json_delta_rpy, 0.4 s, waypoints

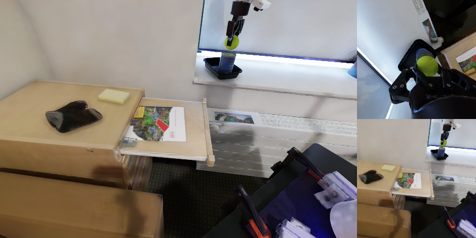R 689 -321 208, -2 0 -100, -34 94 1, 61. Camera 137 358 407, 63 -45 -64, -54 -84 6

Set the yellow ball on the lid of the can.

{"arm": {"position": {"x": 0.8, "y": 9.0, "z": -19.6}, "rotation": {"roll": 0.3, "pitch": -0.8, "yaw": 0.5}, "grip": 0.22}}
